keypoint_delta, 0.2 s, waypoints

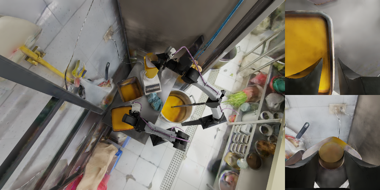R 77 733 443, -83 0 55, 55 -1 83, 52. L -73 1024 108, -20 81 55, 98 15 13, 30. Camera 1156, -1 96 26, 100 1 0

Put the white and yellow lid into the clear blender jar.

R489517504522503533477504466 L498505501499499498508503498
